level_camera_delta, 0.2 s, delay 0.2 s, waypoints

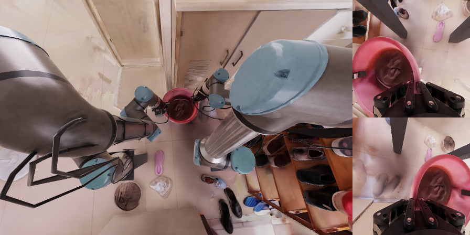R 167 797 325, -26 96 -8, -93 -28 -26, 7. L -54 795 265, 26 96 7, -93 27 -26, 7. Camera 1320, 4 97 25, 100 -4 0

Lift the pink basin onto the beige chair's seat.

R484500507500498500493 L480500514500498499493
